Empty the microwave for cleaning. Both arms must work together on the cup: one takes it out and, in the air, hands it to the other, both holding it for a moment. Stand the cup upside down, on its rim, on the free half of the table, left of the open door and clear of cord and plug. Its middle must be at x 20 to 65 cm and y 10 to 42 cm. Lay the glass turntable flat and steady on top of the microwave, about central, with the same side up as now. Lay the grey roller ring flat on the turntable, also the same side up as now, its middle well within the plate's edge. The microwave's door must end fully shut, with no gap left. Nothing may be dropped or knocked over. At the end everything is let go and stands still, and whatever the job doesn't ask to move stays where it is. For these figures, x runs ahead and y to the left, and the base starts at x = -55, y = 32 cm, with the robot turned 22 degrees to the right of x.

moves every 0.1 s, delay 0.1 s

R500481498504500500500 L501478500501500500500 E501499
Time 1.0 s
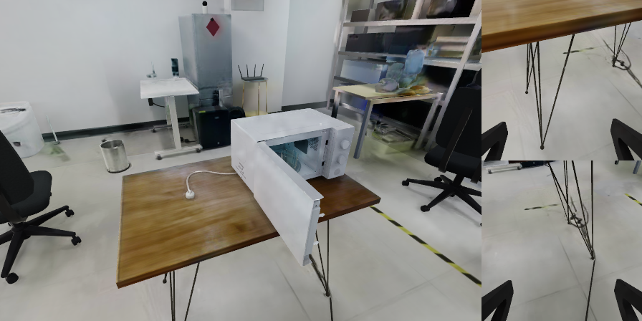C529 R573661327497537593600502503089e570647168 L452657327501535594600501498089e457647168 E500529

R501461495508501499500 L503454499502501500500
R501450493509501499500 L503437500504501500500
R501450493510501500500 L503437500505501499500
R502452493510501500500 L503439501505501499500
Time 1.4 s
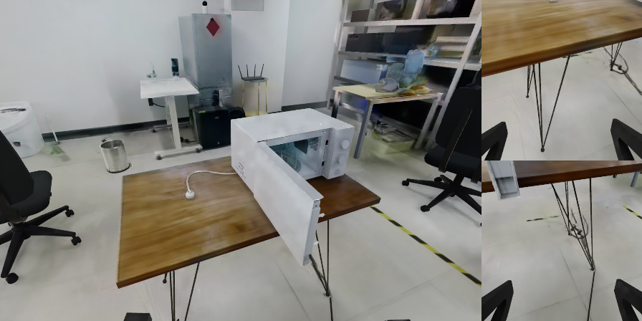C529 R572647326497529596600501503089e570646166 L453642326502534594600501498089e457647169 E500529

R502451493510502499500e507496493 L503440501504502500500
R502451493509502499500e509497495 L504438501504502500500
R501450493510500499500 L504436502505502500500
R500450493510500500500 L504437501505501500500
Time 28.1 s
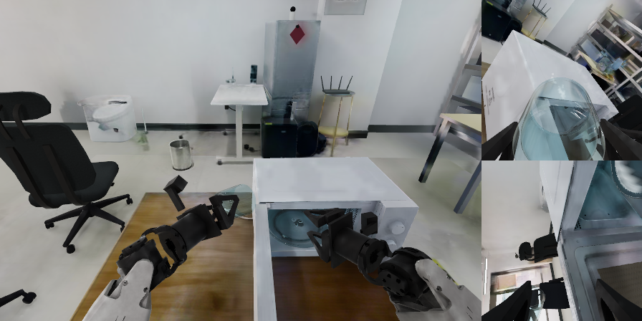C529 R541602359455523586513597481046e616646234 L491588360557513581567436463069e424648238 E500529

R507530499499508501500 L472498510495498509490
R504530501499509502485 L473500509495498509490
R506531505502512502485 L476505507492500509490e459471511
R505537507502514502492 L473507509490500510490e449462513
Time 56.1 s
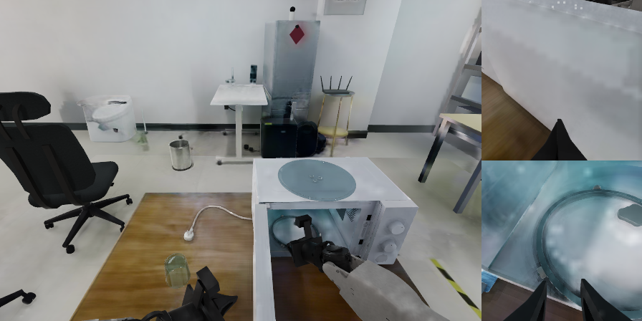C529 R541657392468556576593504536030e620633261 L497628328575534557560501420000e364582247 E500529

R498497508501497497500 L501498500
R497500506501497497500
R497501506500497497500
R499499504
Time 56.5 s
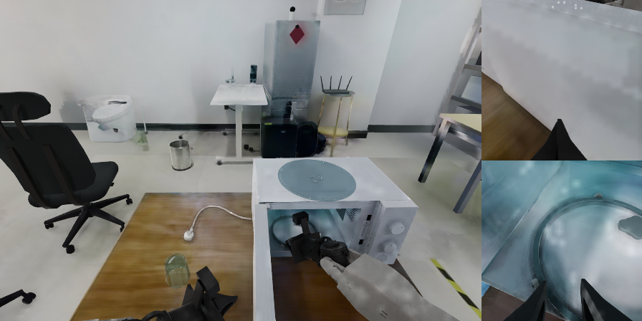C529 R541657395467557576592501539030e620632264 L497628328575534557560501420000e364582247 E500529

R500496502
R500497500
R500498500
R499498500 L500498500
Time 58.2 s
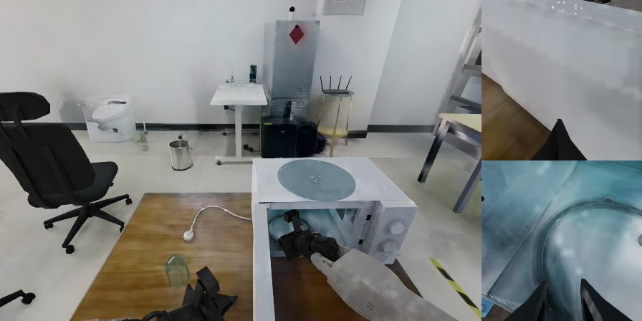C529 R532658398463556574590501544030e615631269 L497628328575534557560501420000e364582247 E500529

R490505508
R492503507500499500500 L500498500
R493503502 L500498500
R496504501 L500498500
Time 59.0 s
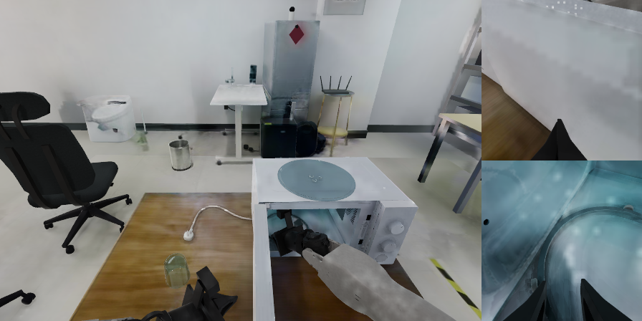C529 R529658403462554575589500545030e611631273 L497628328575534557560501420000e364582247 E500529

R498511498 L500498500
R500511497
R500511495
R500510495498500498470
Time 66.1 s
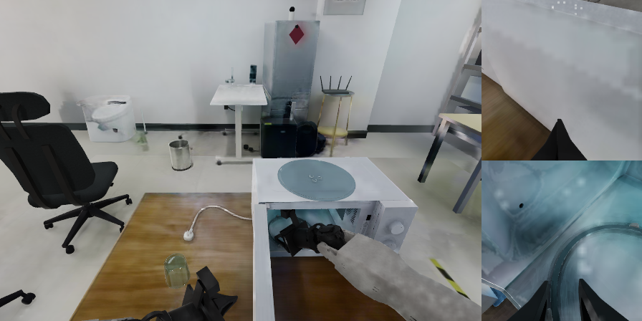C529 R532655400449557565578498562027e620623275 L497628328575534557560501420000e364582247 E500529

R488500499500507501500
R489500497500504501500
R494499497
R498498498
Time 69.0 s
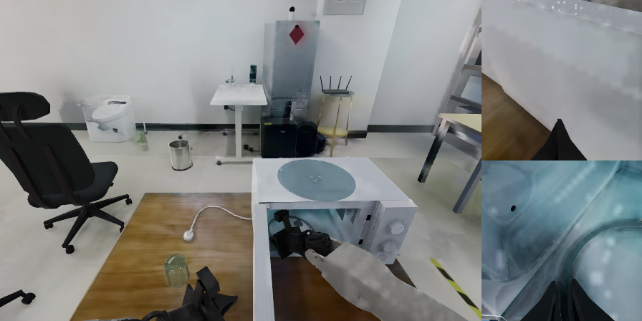C529 R526660401452555568582501558007e614628274 L497628328575534557560501420000e364582247 E500529

R502502501500501499494
R500502499499500499494
R500501499499500500494 L500498500
R500502499
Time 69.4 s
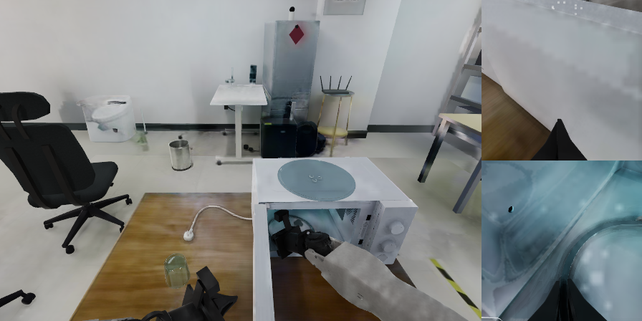C529 R526660402452555569582500557007e615628274 L497628328575534557560501420000e364582247 E500529

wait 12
R500490498503500502494
R501480497507500504494
R503481483506499503494
R509483472503500502494
R511485466
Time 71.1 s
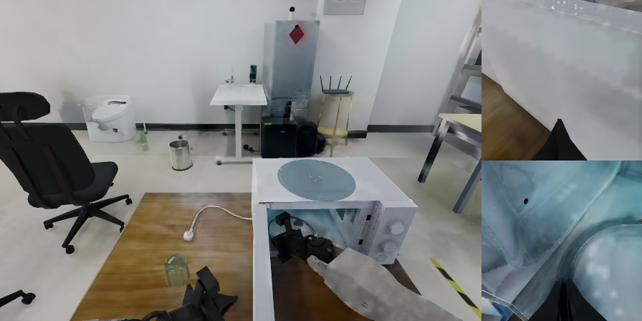C529 R529659396454552572583498555007e618629269 L497628328575534557560501420000e364582247 E500529

R503486473501498503494
R504486476
R505483473503501502494e513503476
R507484466503501502494e517503470
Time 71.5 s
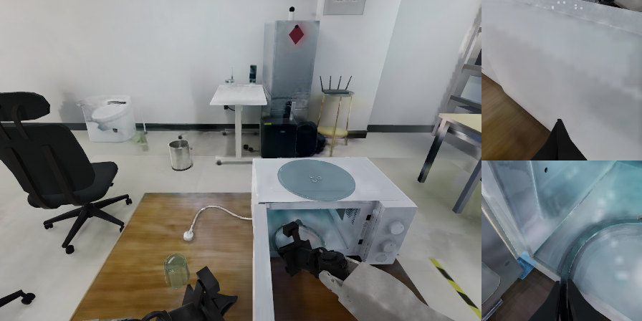C529 R531659383451552570582500557007e625630260 L497628328575534557560501420000e364582247 E500529

R506487476
R505484476502501501494
R506478473503502501494 L500498500
R505473468503501502494
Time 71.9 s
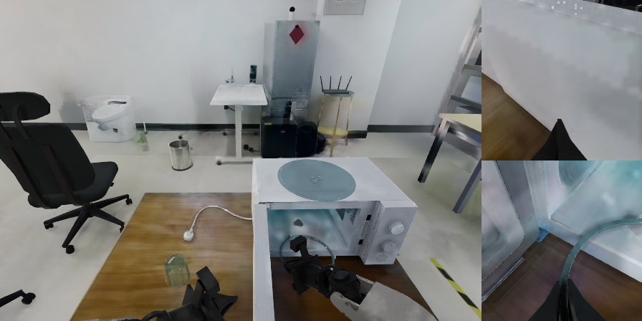C529 R534658371454553571584499555007e631631251 L497628328575534557560501420000e364582247 E500529

R505480478503501502494
R506482478502502501494e510498479
R506478474503502502494e510498475
R505474467503502503494
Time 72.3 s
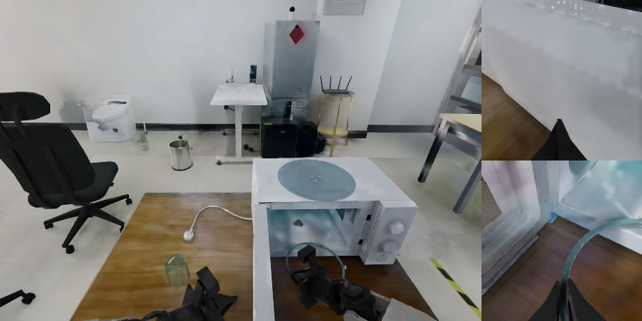C529 R537655361456553573585499552007e636630242 L497628328575534557560501420000e364582247 E500529

R504483475502501502494
R506470473502502501494
R508452468503503501494
R505431475505502502494
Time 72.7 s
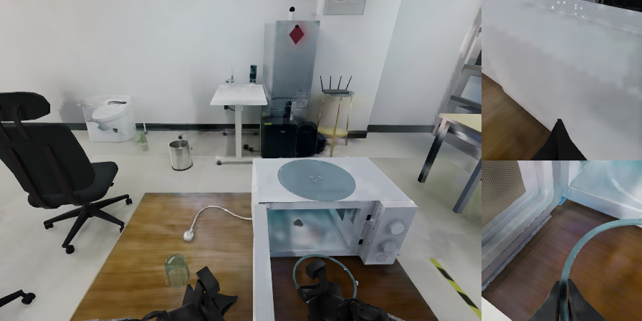C529 R540649347458553573587500550007e640628234 L497628328575534557560501420000e364582247 E500529

R503430486504500502494
R500425497503499502494
R500421503504500502494
R498417505505500502494
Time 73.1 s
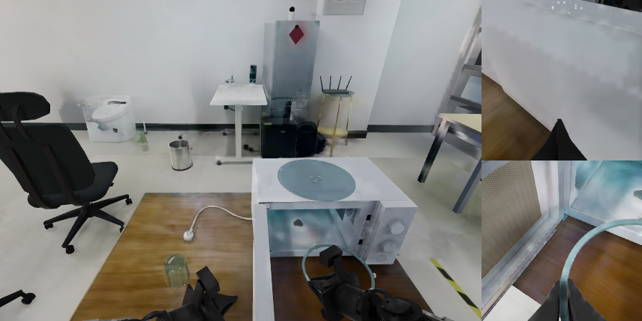C529 R542628342458554573587500550007e644624235 L497628328575534557560501420000e364582247 E500529

R497420504505500502494e503484534
R496421504505499502494e503480539
R500418507505499501494
R502431521505501501494
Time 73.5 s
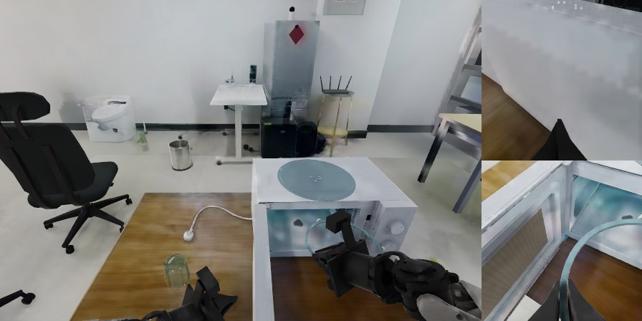C529 R542605344458555572587500550007e644621246 L497628328575534557560501420000e364582247 E500529

R498450531504500502494e499477542
R494467533502499502494e503470539
R501473525e512466527
R505472533504502501494e508470526
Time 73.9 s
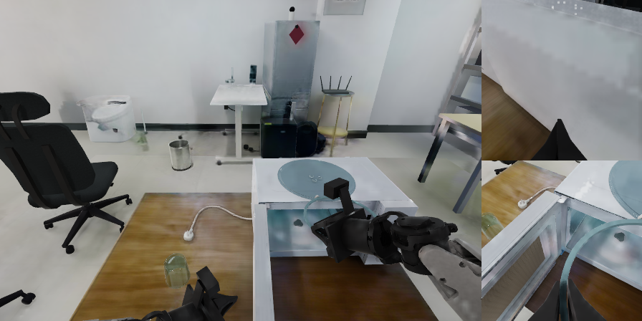C529 R540597352457556571586500551007e642616258 L497628328575534557560501420000e364582247 E500529

R504476538504501501494
R502484541503501501494 L500498501
R499484528503501502494e502479519
R496485527e504474520
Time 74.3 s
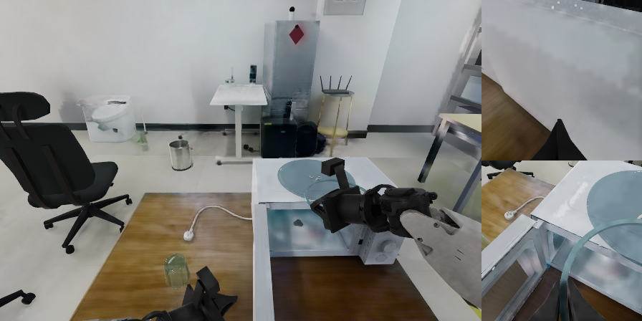C529 R542596366459556572587500549007e643609266 L497628328575534557560501420000e364582247 E500529

R501481533503500501494 L500498500
R507474545504502501494
R500480531503501501494
R494485527e500475520
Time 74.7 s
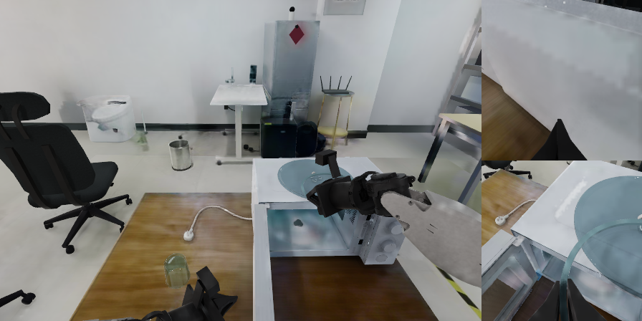C529 R543595379460556572587500549007e642603273 L497628328575534557560501420000e364582247 E500529

R496485531e501470521
R499483541502500502494e498469525
R507472539505502501494
R503470536505501501494
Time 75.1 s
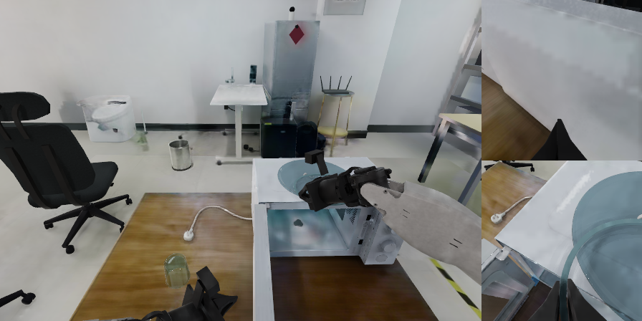C529 R544598390461559571587499549007e640597279 L497628328575534557560501420000e364582247 E500529

R495478533503499502494e492478521
R493487536e490476523
R496484529503500502494
R499480523505501502494
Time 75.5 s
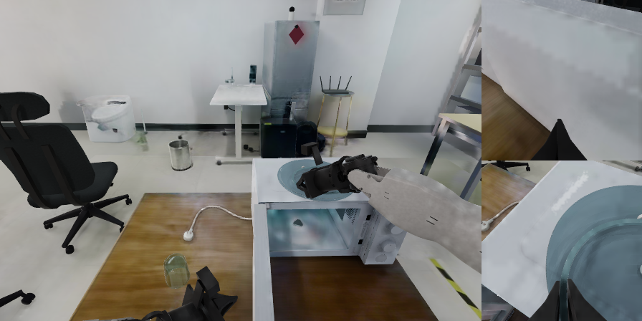C529 R543601400460561569587501550007e637592285 L497628328575534557560501420000e364582247 E500529

R498487515505501502494
R495496509503500502494e502485505
R495500507e503483505
R497494507 L500498500
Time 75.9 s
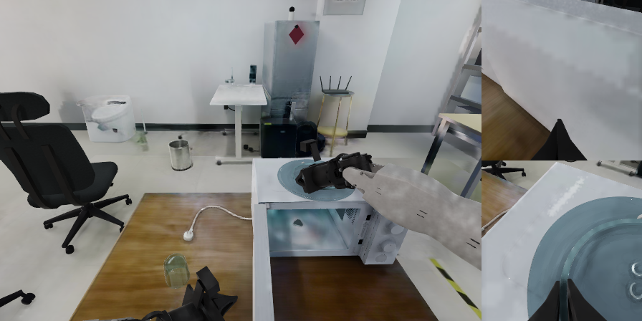C529 R541606404461560570587499550007e636590288 L497628328575534557560501420000e364582247 E500529

R500481509504500503494 L500498500
R499486506503500502494 L500498500
R496489503503499502494e503488502 L500498500
R496489502504499502494e504487502
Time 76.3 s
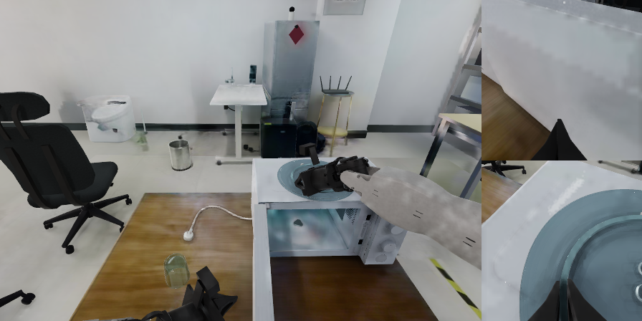C529 R543606406460559571587500549007e637588288 L497628328575534557560501420000e364582247 E500529

R497489501503499501494
R498486502503500502494 L500498500
R496486502503500502494 L500498500
R496486501
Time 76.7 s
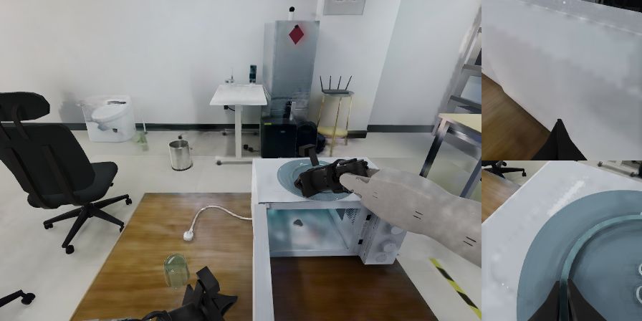C529 R543606406460558571587499550007e637587288 L497628328575534557560501420000e364582247 E500529

R496486501 L500498500
R497486501
R496486501 L500498501
R497487501
R498491501 L500498500
R499493501 L500498500
R499495500
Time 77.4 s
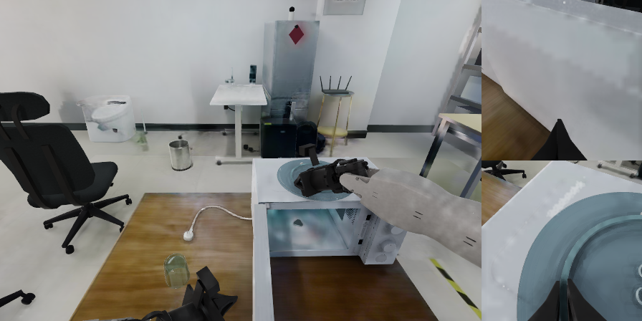C529 R542606406460557572587500549007e637587288 L497628328575534557560501420000e364582247 E500529

R499496500
R500496500
R500497500 L500498500
R500498500 L500498500
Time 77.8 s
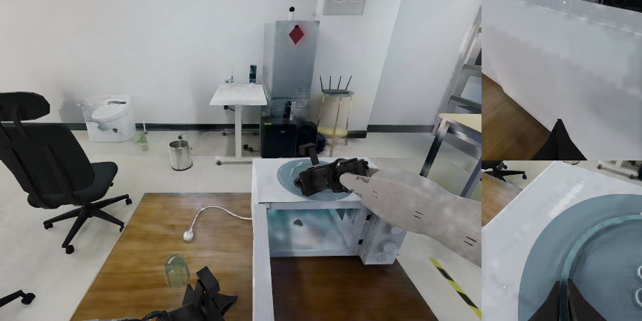C529 R542605406459557572587500549007e637587288 L497628328575534557560501420000e364582247 E500529

R500498500 L500498500
R500498500
R500498500 L500498500
R500498500
L500498500
R500498500
R500498500 L500498500
L500498500
L500498500
R500498500500500500516
R500498500500500500516
R500498500500500500513
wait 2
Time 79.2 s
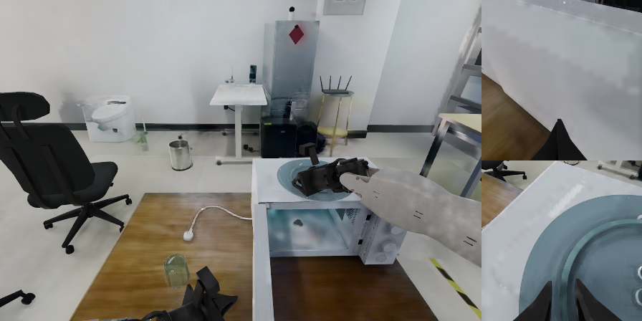C529 R542605406459557572587500549021e638586288 L497628328575534557560501420000e364582247 E500529

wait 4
R501483499 L510498499
R501468499 L520499498500499500500
R502458500 L528499497
R512462494501502500510 L537498494499500499500
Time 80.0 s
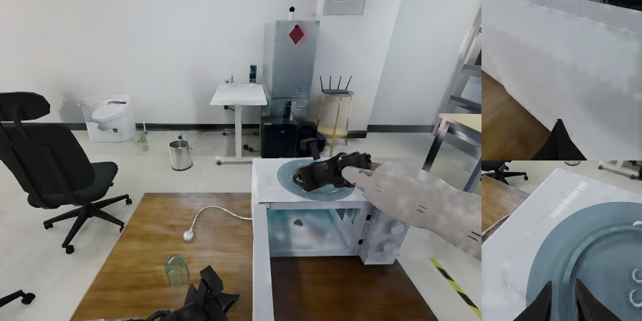C529 R542596406459556572587501549021e639584288 L501629329574534559562501421000e367585250 E500529

R522474486501503499510 L539499495499498499500
R526482483500503499506e524480483 L539498494499498499500e522527522
R530491483500504499511e525481480 L542497495500498498500e527531523
R530493482501505499511 L544499496499496498500
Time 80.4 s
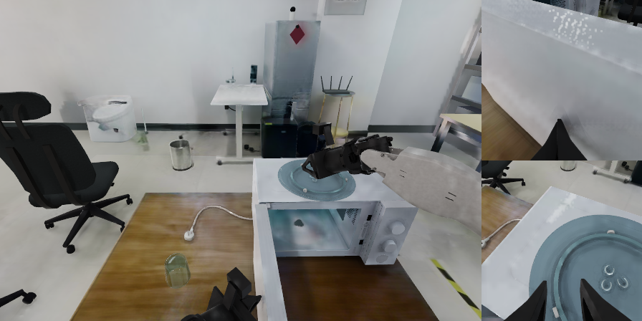C529 R550590400462557573589500546034e645579284 L513628329570534563566502425000e374593259 E500529

R531486482502505500507 L546500498499496499500
R521494487 L535498497
R522499486500503500511 L533497501500498499500
R523498483501504500511 L534498507500495499500
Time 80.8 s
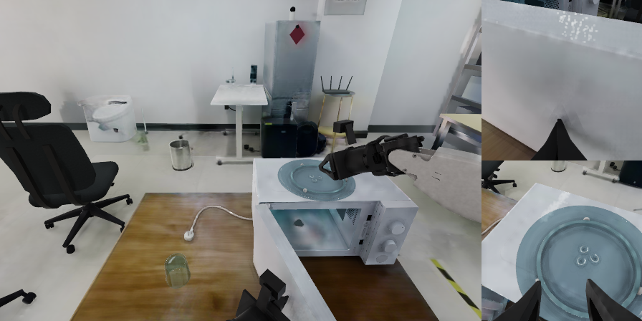C529 R561584395466554577591499541044e653575276 L526629329567534566570501429000e386604268 E500529

R527498478500504500506e521487472 L541498510499494499500e544533521
R523496487500503500500e516486480 L536496502e534527512
R524495488501503500511 L533497504499497498500
R525492485502504500511 L532500511500495500500
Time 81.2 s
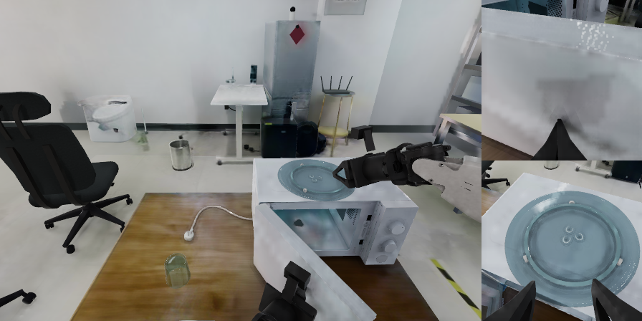C529 R569585389469555578593499537051e659573268 L536628333562533571575500434000e397612274 E500529

R527493480501504500507 L537500517500494500500
R523494487500504500500 L532495508e536523506
R523497487500504500511 L530495511500497498500e536524501
R524497483500503500511 L529500515499495499500
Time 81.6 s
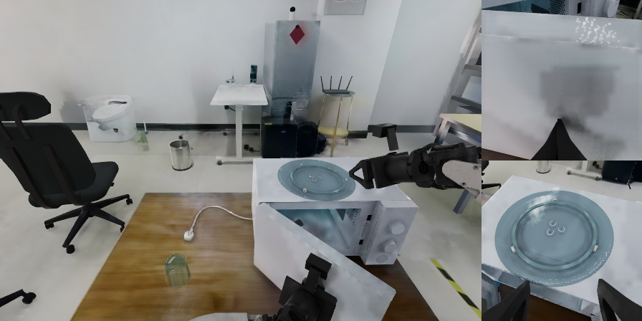C529 R579581383474553581595499532063e665569258 L547627341556532576580501440000e412620279 E500529

R527496479500503500507 L535503519498494500500
R524495487501504500500 L528496513499497499500e537519501
R523495487501504500511 L524494516500497499500e536520496
R523496483500504500511 L523499521500495499500
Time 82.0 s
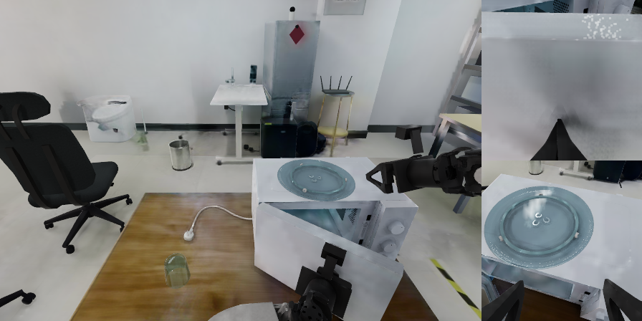C529 R588579377477552583596499527074e669565248 L555626349550532580585501447000e425627280 E500529

R527495479500504500506 L529505524498495500500
R523495487501503500500 L523498517499496499500e536513497
R524495487501503500511 L520494520500496499500e536514494
R524496483500503500511 L519496525500495499500
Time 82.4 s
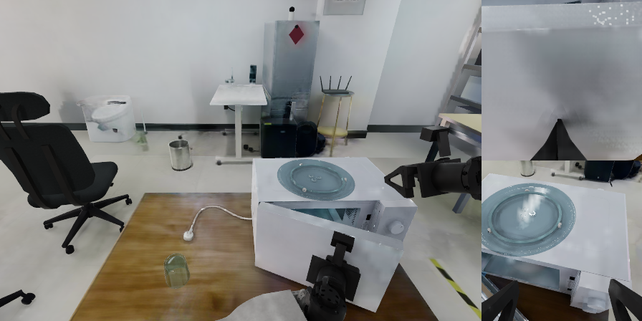C529 R596578371480551584597499523083e672561238 L562627359544532584589500454000e438631281 E500529

R527495479500504500507 L524503527498495500500
R524495486501504500500 L518498520499496500500e534508496
R512497494 L514493521501496499500e533509493
L512493522501496498500
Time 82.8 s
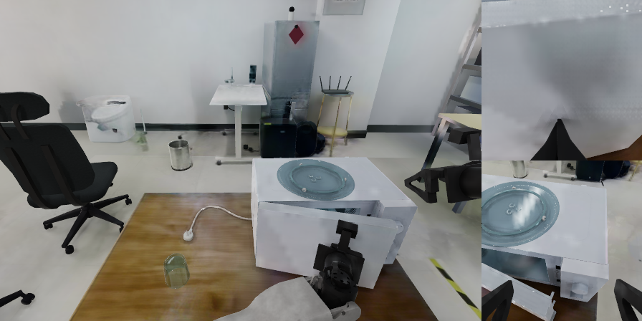C529 R605576365484550585598499519089e674558230 L566629368538534586591501459000e448634280 E500529

R496501500 L513503514
R497501500 L510498513499498500500e523504494
L507495514500497499500e524506491
L509494510
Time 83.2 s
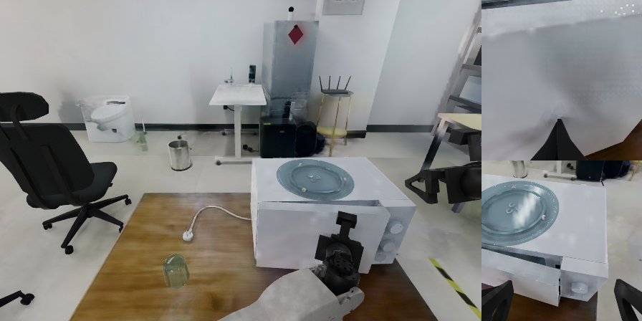C529 R604577365483550585598500520089e674558230 L568628377533533588593500464000e456636279 E500529

L509499505
L506499506499499500500e515503493
R500498500 L504497505e516505490
R500498500 L507497500
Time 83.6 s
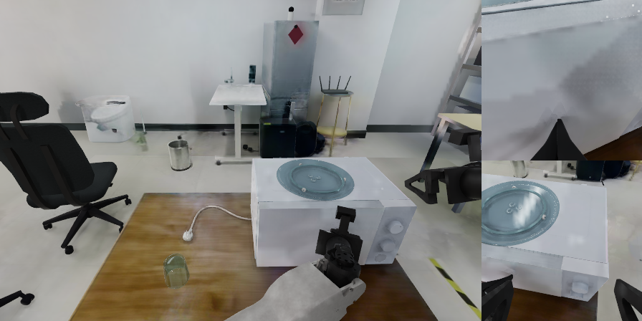C529 R604577365483550585598500520089e674558230 L569629380531534589594501466000e461637278 E500529

R500498500 L507498500
L503498503
L503496503e512503492
L504495503e514505490
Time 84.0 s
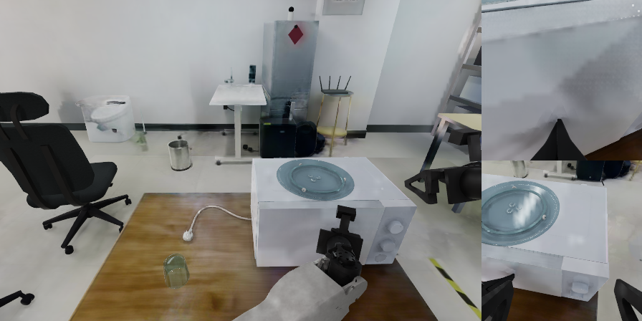C529 R604577365483550585598500520089e674558230 L570630380532535588594502465000e464639276 E500529

L505495503
L504497504
R500498500 L502495506
R500498500 L501495506
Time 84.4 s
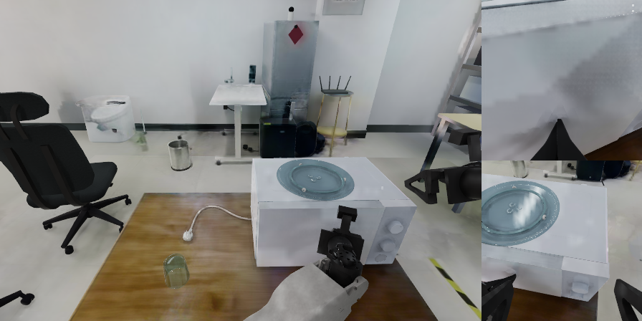C529 R604577365483550585598500520089e674558230 L571630380532535588594500465000e467640273 E500529

L501495505e507499498
L501495505e507499498
R500498500 L502496505
L501495505
L501495505
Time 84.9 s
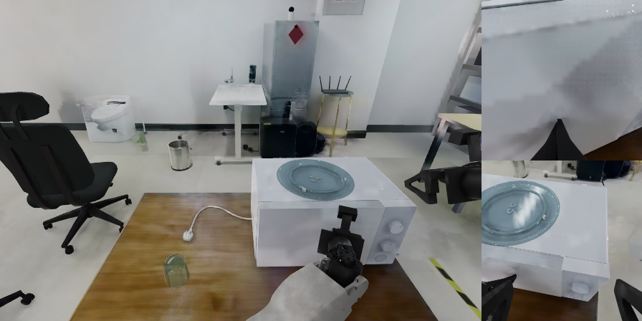C529 R604577365483550585598500520089e674558230 L571630380533535588594500465000e467641272 E500529

L501495505
L501496505
L501495505
L501495505
L501496505
L501496505
L501495505
L495491492501499499514
L490486479501499499508
L486483470501499499507
L488494476e496513476
L486501481499500501540e499512475
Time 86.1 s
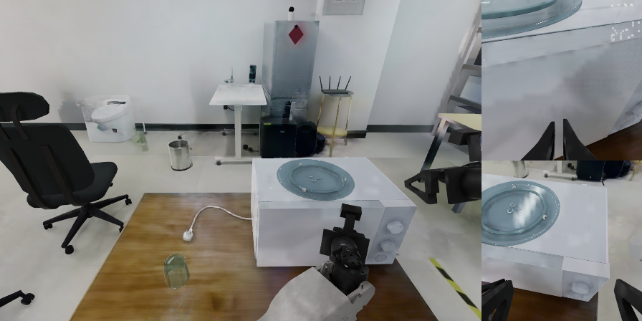C529 R604577365483550585598500520089e674558230 L568623371533532589594499465006e466644267 E500529

L489500482498500501540
R500498500 L494494481499500500540
L495494485500500500540
L493496490500500500540
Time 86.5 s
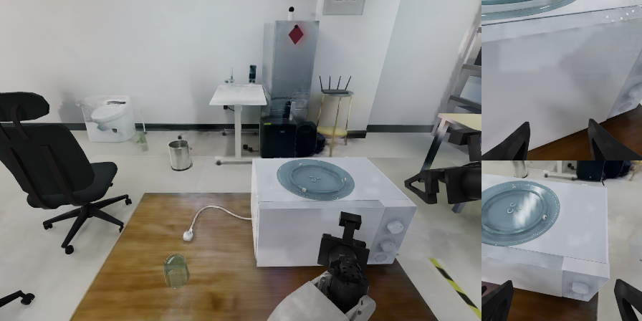C529 R604577365483550585598500520089e674558230 L566622365533533588594499465065e466647261 E500529

L492500492500500501525e502505485
L492501494500499501509e503506484
L495501492
L500498490
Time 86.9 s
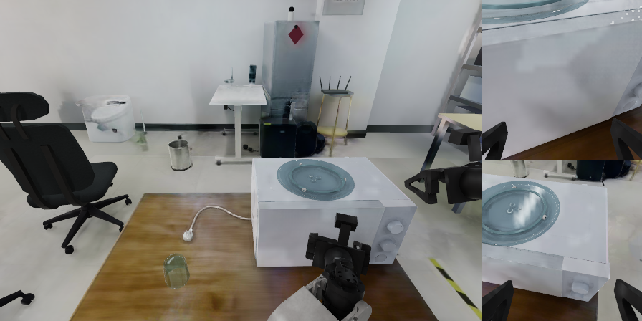C529 R604577365483550585598500520089e674558230 L562623363531534589594500467089e465649257 E500529

L499494492
R500498500 L498496495
L499499497e505501492
R500498500 Le505501493
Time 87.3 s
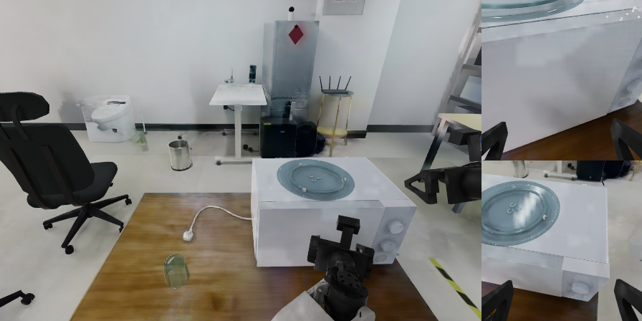C529 R604577365483550585598500520089e674558230 L562621361532533589594500466089e465650255 E500529

hold
L503497499
L503496499
L502496500
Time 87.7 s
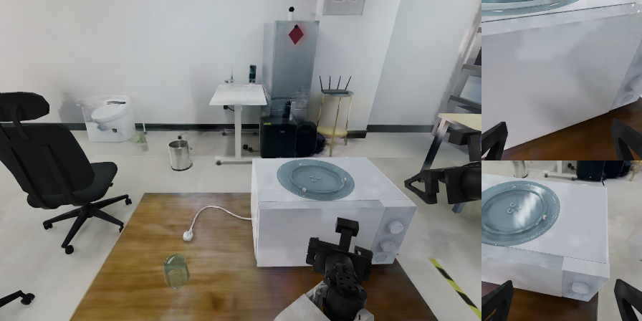C529 R604577365483550585598500520089e674558230 L561622361531534589594500467089e466650254 E500529

L502496500
L501497500
L500498500
hold
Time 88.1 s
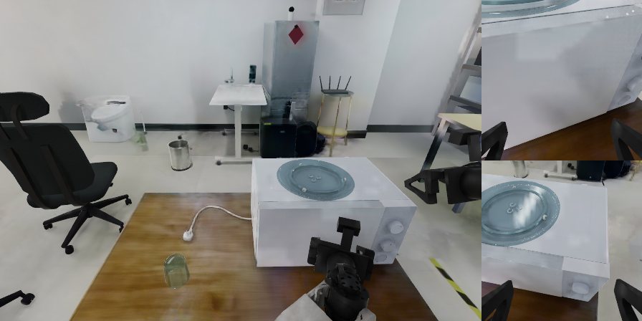C529 R604577365483550585598500520089e674558230 L562622360532534589594500466089e466650254 E500529

hold
hold
hold
hold
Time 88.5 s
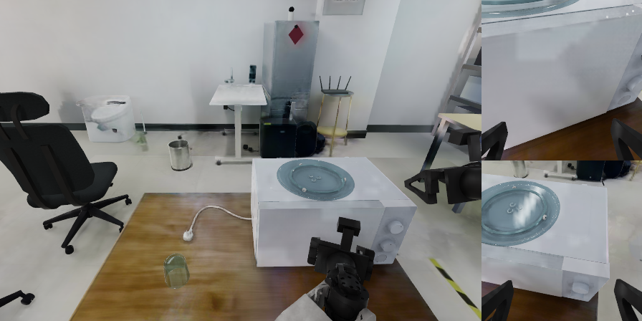C529 R604577365483550585598500520089e674558230 L562622360532534589594500466089e466650254 E500529

hold
hold
hold
hold
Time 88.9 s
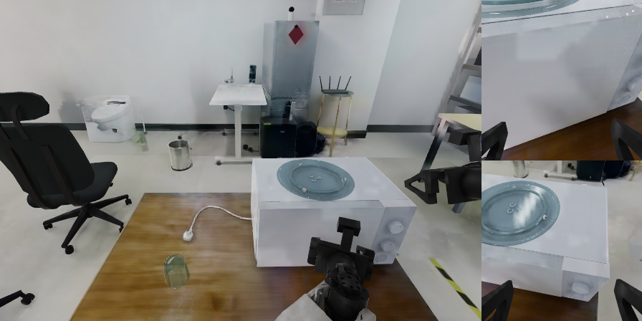C529 R604577365483550585598500520089e674558230 L562622360532534589594500466089e466650254 E500529

hold
hold
hold
hold
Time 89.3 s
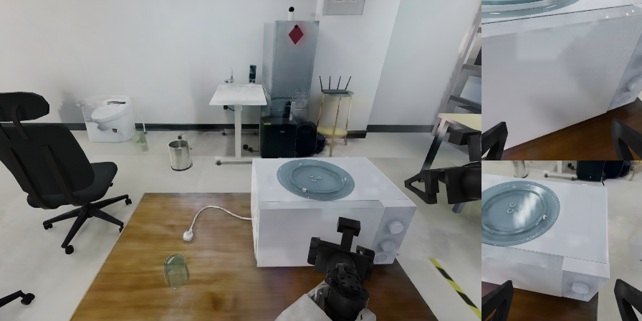C529 R604577365483550585598500520089e674558230 L562622360532534589594500466089e466650254 E500529

hold
R500498500
R500498500
done
